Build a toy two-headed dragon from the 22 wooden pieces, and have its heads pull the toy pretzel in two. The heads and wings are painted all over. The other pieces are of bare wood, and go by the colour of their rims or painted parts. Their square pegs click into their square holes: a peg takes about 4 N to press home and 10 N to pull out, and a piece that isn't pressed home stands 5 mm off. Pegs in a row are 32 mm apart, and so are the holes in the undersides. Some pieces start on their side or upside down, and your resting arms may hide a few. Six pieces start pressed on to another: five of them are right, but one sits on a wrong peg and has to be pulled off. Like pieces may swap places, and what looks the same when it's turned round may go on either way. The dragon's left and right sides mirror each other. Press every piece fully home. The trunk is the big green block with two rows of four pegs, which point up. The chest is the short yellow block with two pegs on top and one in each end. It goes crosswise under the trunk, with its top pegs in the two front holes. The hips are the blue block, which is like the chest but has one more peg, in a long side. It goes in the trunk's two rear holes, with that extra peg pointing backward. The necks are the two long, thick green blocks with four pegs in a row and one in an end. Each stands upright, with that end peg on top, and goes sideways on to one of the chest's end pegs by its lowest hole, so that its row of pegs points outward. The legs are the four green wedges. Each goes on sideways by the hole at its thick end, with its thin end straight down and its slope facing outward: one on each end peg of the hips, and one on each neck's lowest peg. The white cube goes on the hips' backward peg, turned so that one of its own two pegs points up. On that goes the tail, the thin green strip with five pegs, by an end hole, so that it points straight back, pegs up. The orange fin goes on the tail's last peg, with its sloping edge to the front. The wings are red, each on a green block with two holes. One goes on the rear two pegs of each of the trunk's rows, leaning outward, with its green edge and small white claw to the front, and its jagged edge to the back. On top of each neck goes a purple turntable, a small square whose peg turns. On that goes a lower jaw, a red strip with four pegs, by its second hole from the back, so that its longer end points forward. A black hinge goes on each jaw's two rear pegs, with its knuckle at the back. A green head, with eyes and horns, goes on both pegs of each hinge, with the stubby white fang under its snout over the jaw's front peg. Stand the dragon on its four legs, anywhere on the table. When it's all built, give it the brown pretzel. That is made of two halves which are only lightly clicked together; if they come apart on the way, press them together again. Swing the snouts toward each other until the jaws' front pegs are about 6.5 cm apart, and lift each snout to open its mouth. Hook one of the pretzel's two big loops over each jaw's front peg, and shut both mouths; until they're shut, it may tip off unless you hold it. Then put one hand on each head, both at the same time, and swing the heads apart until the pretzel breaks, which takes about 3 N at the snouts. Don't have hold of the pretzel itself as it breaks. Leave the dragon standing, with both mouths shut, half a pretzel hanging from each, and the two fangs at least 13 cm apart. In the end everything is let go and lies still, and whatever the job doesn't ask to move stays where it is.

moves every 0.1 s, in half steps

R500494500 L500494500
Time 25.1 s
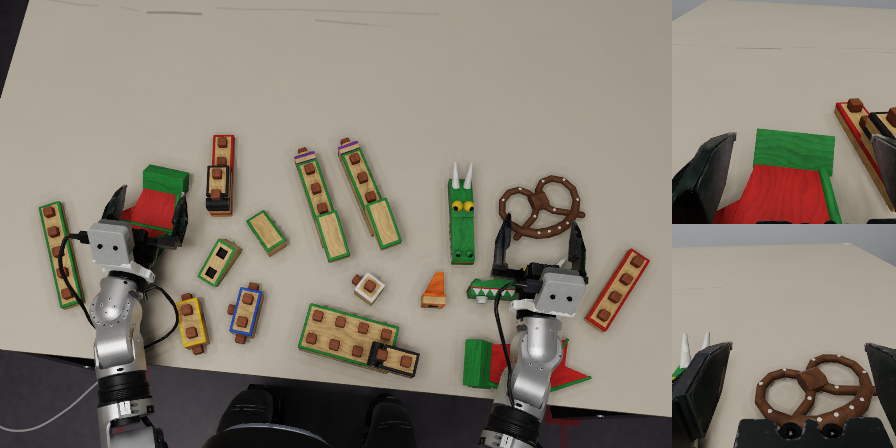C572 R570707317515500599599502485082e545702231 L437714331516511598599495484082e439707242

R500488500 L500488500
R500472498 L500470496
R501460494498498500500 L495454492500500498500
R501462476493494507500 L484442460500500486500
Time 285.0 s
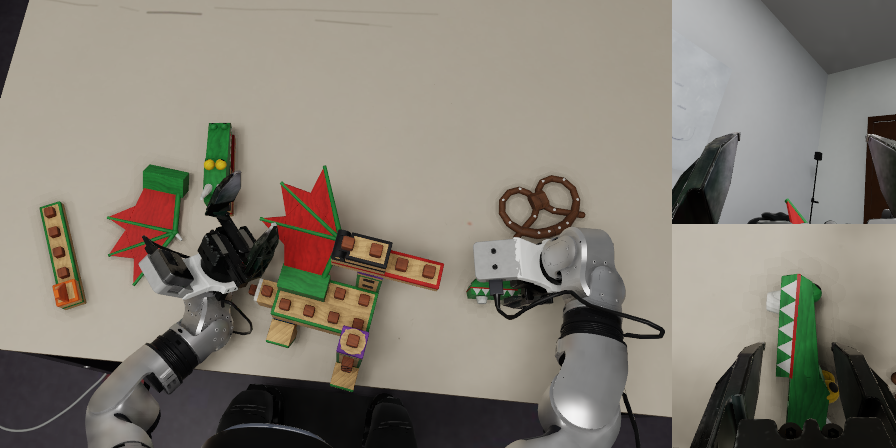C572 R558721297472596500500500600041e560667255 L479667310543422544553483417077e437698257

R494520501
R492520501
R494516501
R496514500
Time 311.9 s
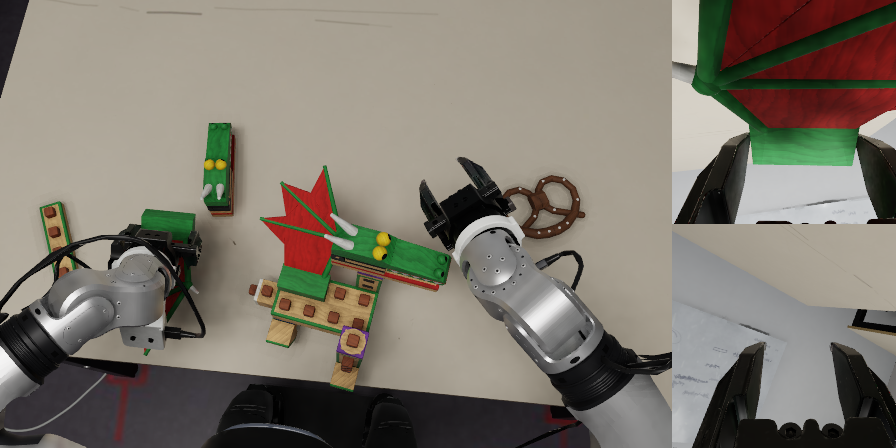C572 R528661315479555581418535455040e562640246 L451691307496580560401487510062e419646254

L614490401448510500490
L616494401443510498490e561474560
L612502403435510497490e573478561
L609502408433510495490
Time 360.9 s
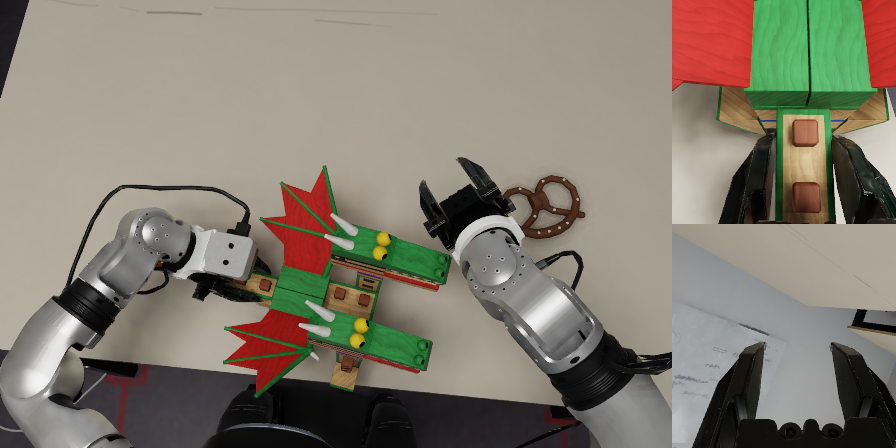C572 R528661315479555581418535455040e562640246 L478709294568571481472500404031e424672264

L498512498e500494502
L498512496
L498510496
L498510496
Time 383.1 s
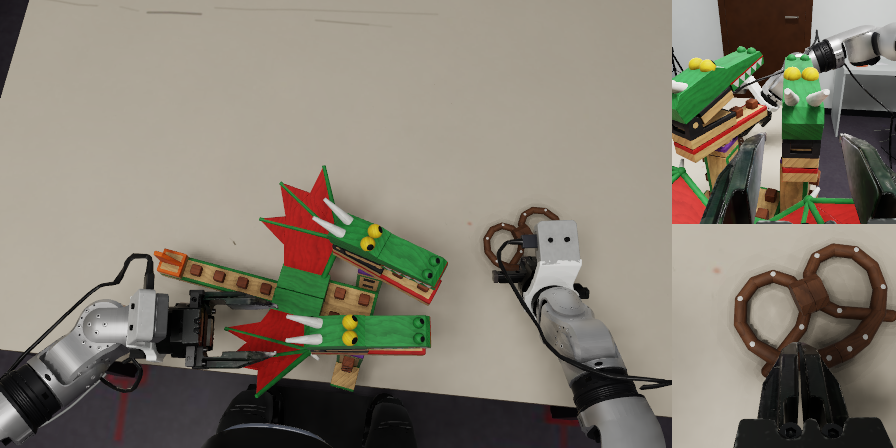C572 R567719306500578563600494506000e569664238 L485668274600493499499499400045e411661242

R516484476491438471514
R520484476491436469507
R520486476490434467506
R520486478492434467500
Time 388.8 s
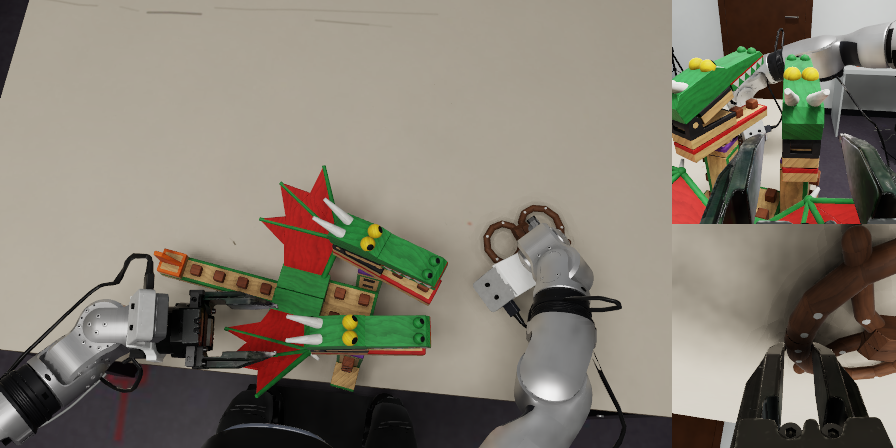C572 R578727309535591522445501584015e554668260 L485668274600493499499499400045e411661242

R500490498
R500472498 L498500500
R498454500502498502490 L498500502
R487434491505482508490 L487492513507504505500
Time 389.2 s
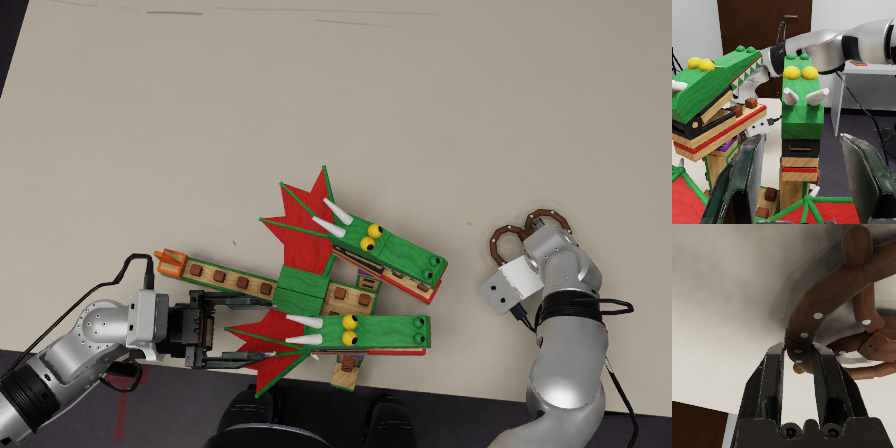C572 R580725307537591519445505584015e556666259 L485668274600493498498499400045e411661242

R472424481503466512490 L476482525513506507500
R456418464500446514490 L472472541517508510489
R441416458496434517490 L475466547517508512489
R434406449488428517490 L494462553514510515480
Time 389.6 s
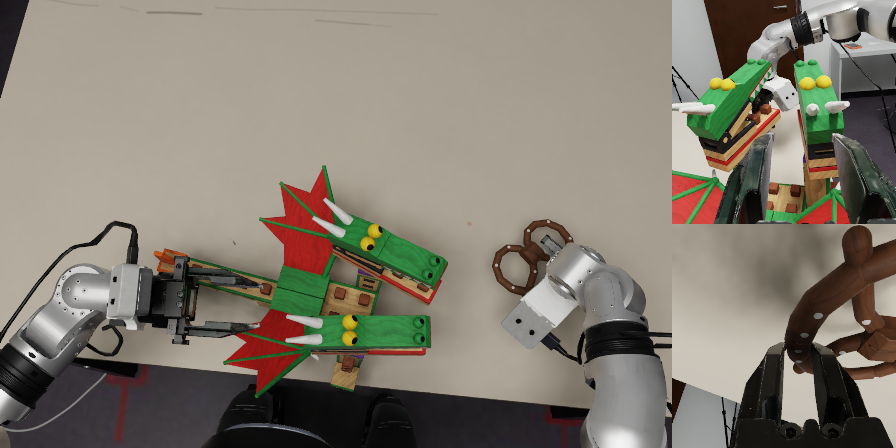C572 R576709299525594525424503565015e565655247 L482662280600499492492512401032e413662247

R430396443484426518490 L510468553508510521486
R425394440480434516490 L538476552501508524480
R426398433478442516490 L554488553493504529487
R423406438484452516490 L577496546487504532484
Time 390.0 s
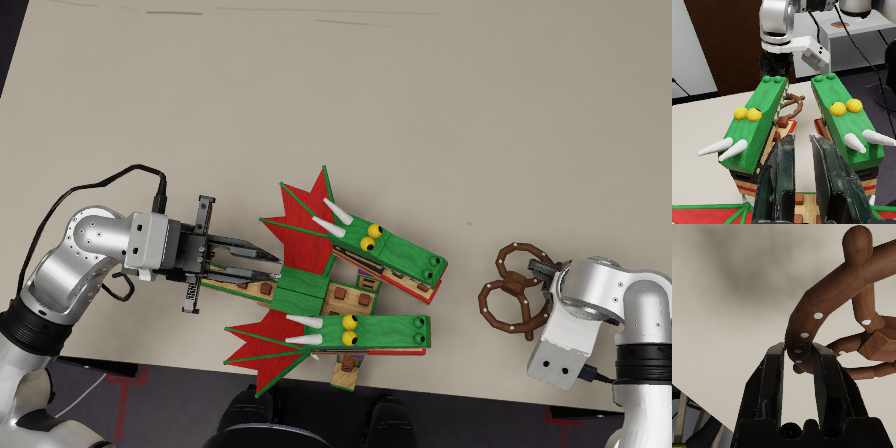C572 R565691288510598520406503533015e567646241 L489655288598511483482515403005e420664260

R425414440490460515490 L591500545484502536491
R424422448509468511490 L607510539475500545500
R423430456527472507490 L616516534469496552500
R433450473538482496490 L597526524471492549500
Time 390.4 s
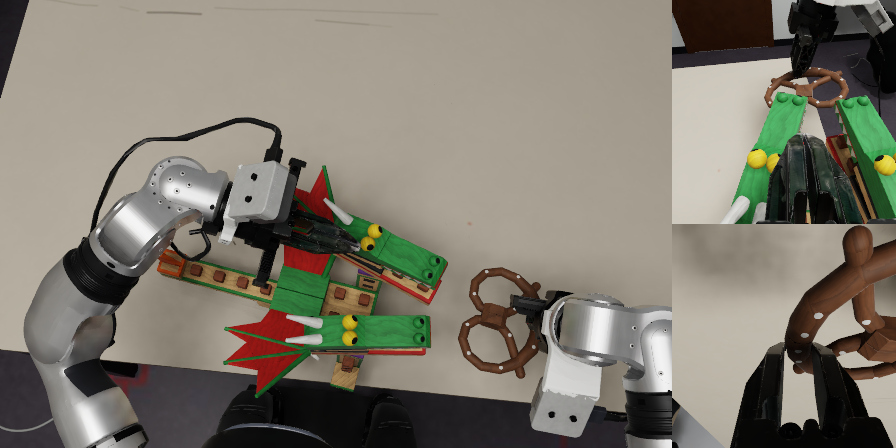C572 R555678279502596527401497516015e567642232 L509654292592531477476498403000e437656274

R437464493543488489490 L574532516477490545500
R454482507531494489490 L539530512487490528500
R469490509517496494490 L523526506496494515500
R481492510508498499490 L507514505
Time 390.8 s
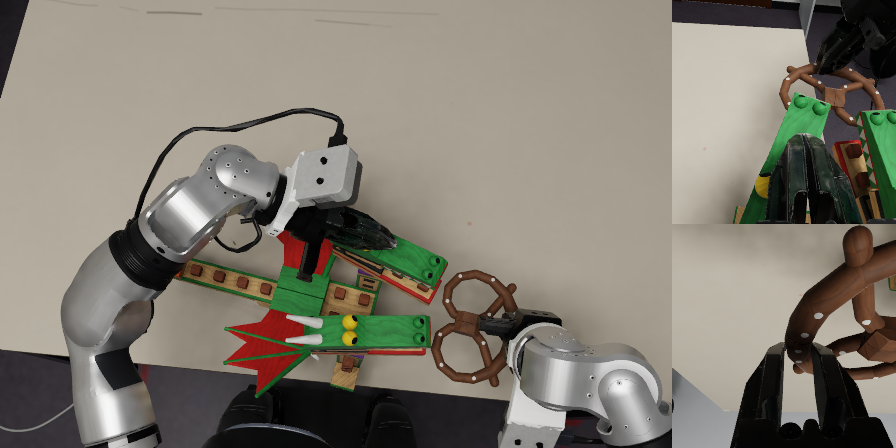C572 R548675278506591541401501512015e568642227 L516658294588543478482487402000e446652276

R489492509 L506506499
R495492509 L506502495
R495492507 L504500498
R495494507 L504500496
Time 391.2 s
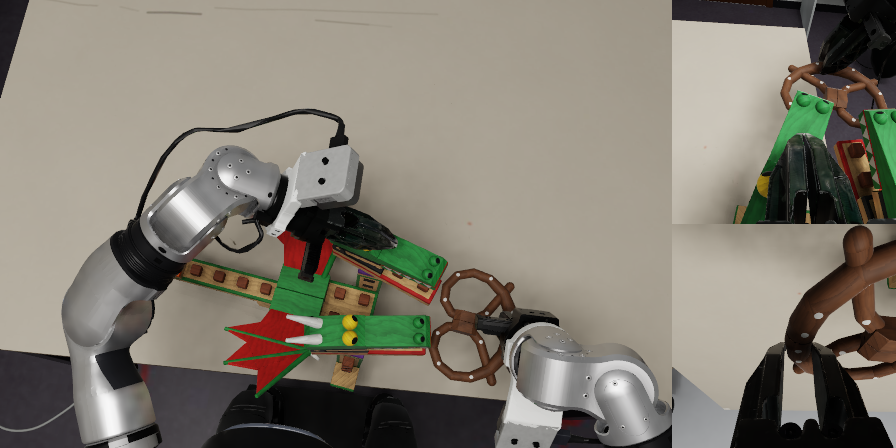C572 R547675278506591541401500512015e568641227 L516658294588543478482487402000e446652277

R495494507 L504500498
R496494504
R498496502
hold
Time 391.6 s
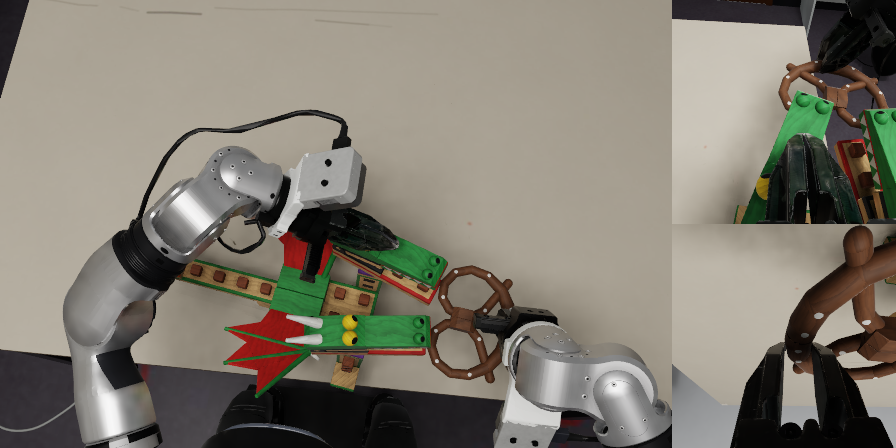C572 R547674279505590543401500512015e568641227 L516659294587544478482487402000e446652277

hold
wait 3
R492504505498500502490
R485508508
R473508511
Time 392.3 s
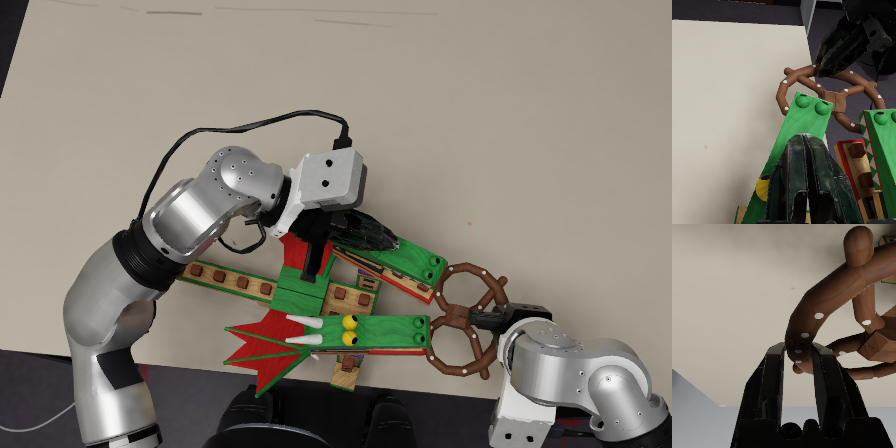C572 R546675280504590543401499511015e568641228 L516658294587544478482488402000e446652277

R467506510
R477504507
R480502504
R480500504
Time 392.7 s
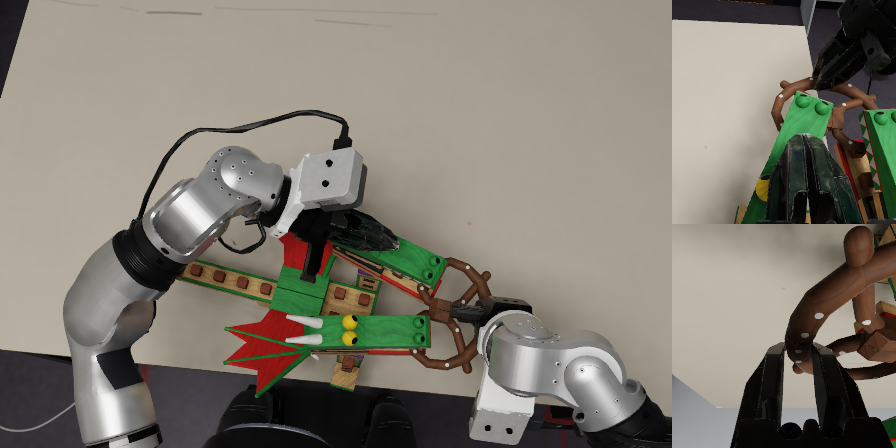C572 R541676282504591542401499512015e567641232 L517658294587544478482488402000e446652277

R484500502
R490500499
R492500499
R494500499
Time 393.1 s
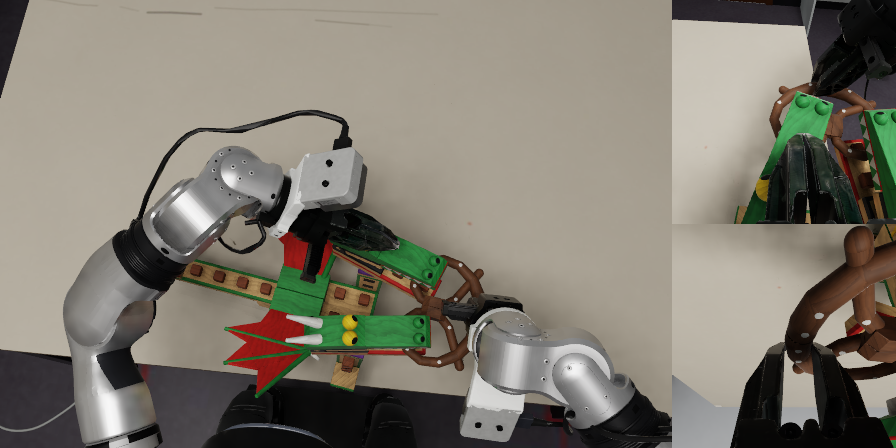C572 R539676282505590542401499512015e567640233 L517658294587544478482488402000e446652277

R496502496
R498508496
R498514496
R500512498
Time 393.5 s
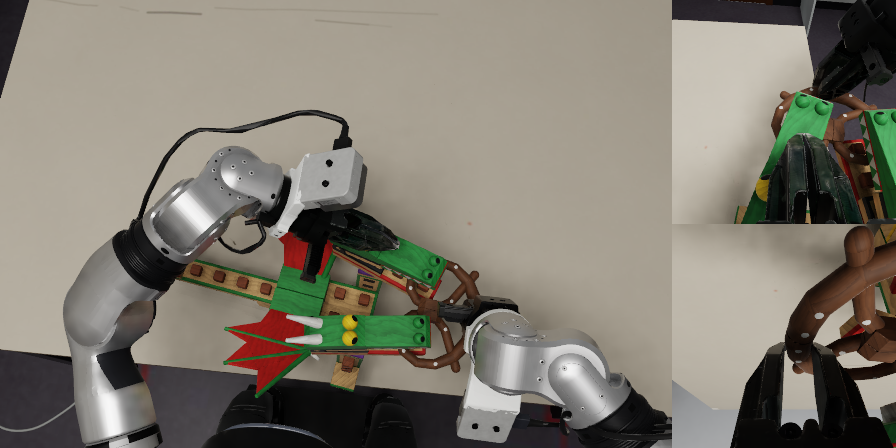C572 R538677282504591542401499511015e567640234 L517658294587544478482488402000e446652277

R502512500
R502514498
R502516498
R502512498
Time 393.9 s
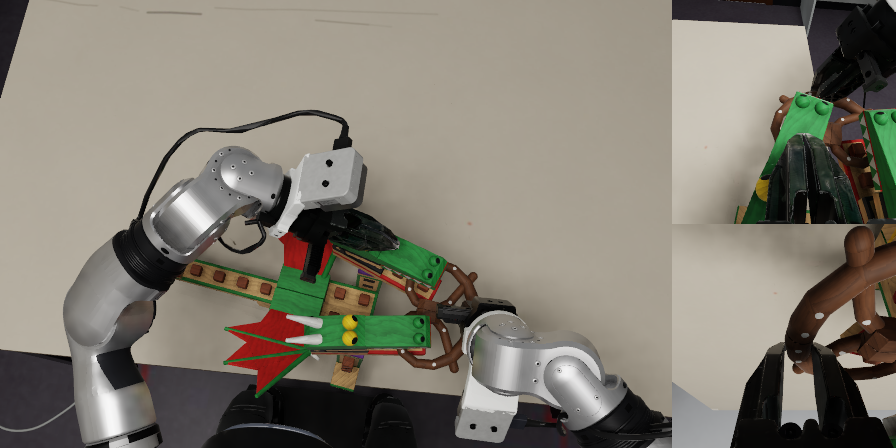C572 R538679282504591542401499511015e567641233 L517658294587544478482488402000e446652277

R502508498
R502504498
R504504498
R504504498
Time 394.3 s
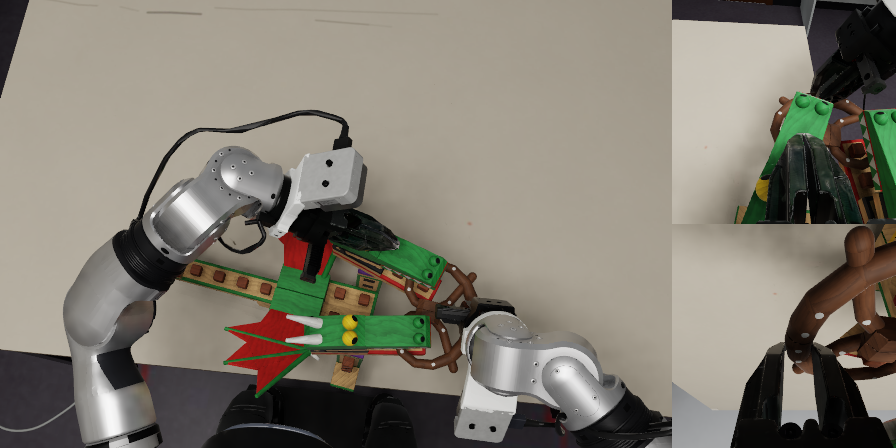C572 R538679282504590542401499511015e567641233 L517658294587544478482488402000e446652277

R504504498
hold
hold
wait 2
L508506495
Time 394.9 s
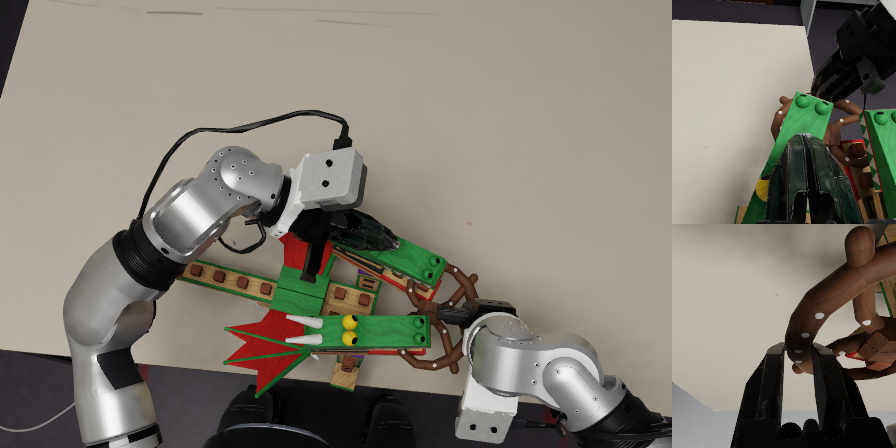C572 R539680282504591542401499512015e567641233 L517658294587544478482488402000e446652277

L513510493502500502500
L515518490
L515524490
L515528488503502508500
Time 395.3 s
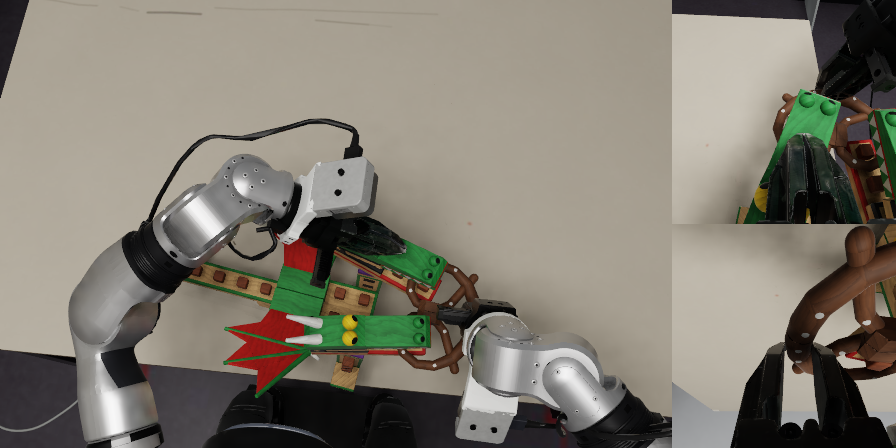C572 R539680282504591542401499511015e567641233 L519662293586546480483489402000e447653277

L519526486510502517500
L515526488513502525500
L511528493515500527500
L504522498508500519500
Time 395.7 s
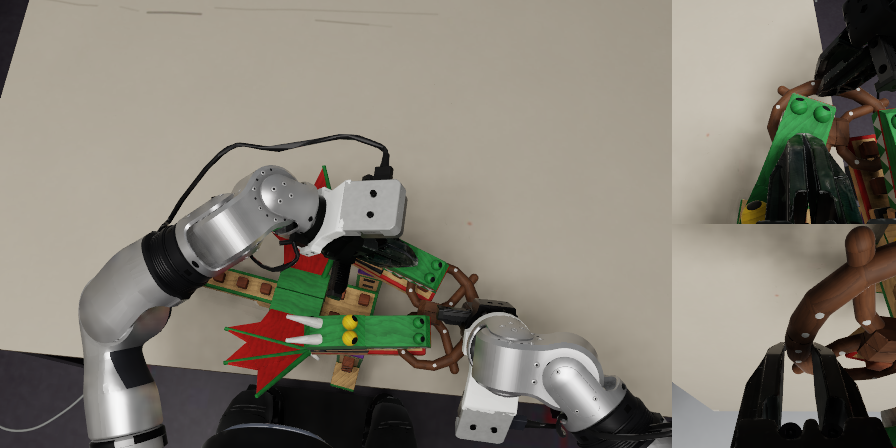C572 R539680282504591542401499511015e567641233 L522665291580557482482494402000e451650277

L504520498508498517500
L504518498508500517500
L504518498510500517500
L502520500510500517500
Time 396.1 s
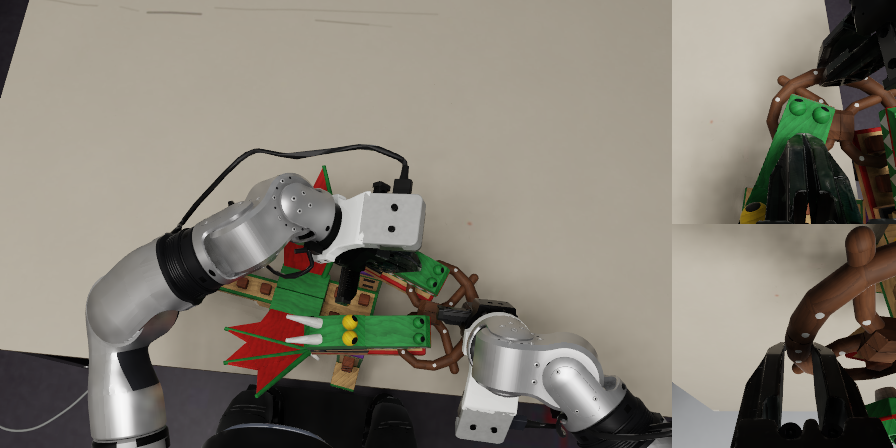C572 R539680282504591542401499511015e567641233 L523668290574566485482498402000e454648277

L502520500508498517500
L502522500510498519500
L500516500505498513500
L498510504503498508500
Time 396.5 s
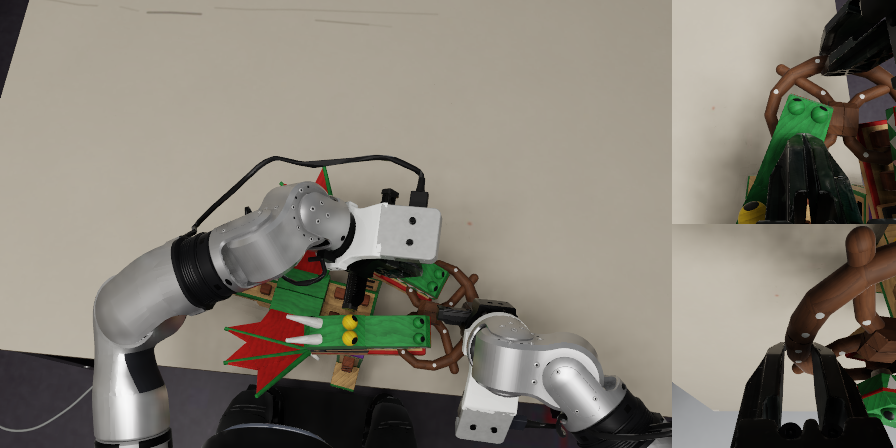C572 R539680282504591542401499511015e567641233 L523670289568572488482501402000e456646276

L498504502
L498502504
L498502504
L498502504
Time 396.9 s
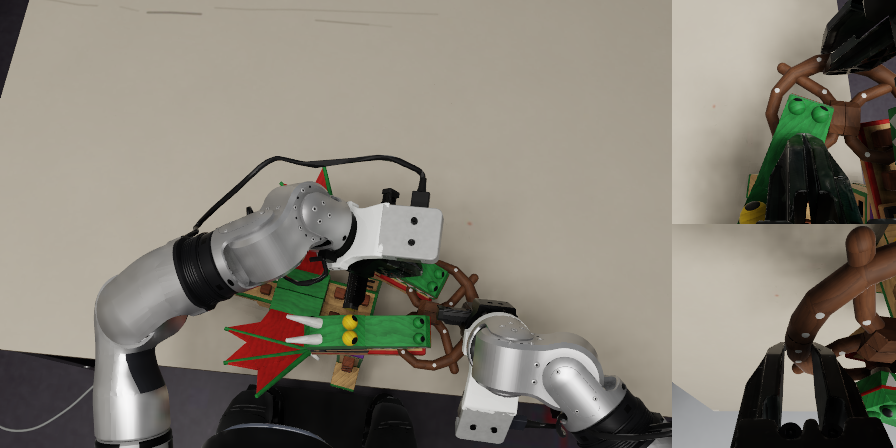C572 R539680282504591542401499511015e567641233 L523670290568573489482501402000e456646276

hold
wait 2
L496496502
L494490501
L490474497500500498500
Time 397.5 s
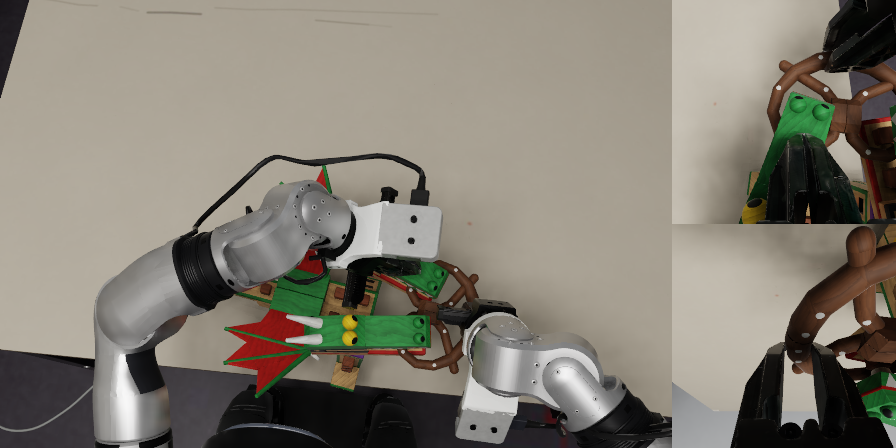C572 R539680282504591542401499511015e567641233 L523670290567573489482501402000e455646276

L487458493499502494500
L475446458495514474500
L465442421491528457500
L453450398495534450500
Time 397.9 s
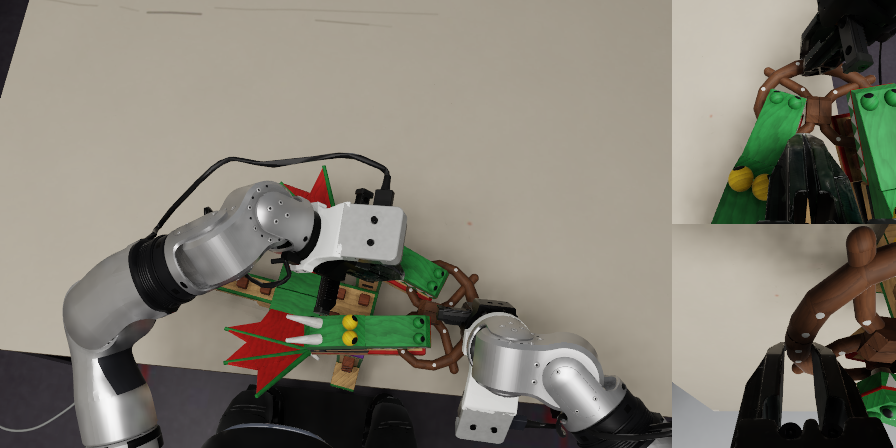C572 R539680282504591542401499511015e567641233 L517663285576563483478501403000e447647275

L453456396503536453500
L472474427507526469500
L495490454504516481500
L508498477501508492500
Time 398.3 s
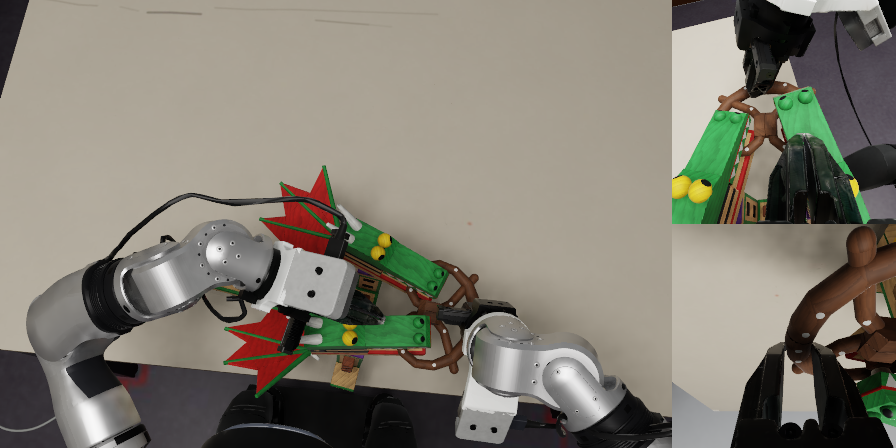C572 R539680282504591542401499511015e567641233 L512660275582551476467508406000e438653274

L505498487498504496500
L501496492
L501496492
L501494492
